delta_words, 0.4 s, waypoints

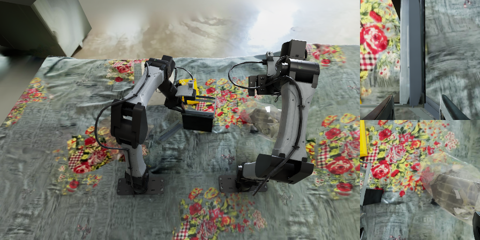R 292 600 466, -1 88 48, 100 1 -1, 98. L 2 750 493, 53 84 -15, -18 -6 -98, 44. Camera 918, -2 87 49, 100 2 0

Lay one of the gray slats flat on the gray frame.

R right 0 L left 11 up 51 away 5 tipaway 1 close 1
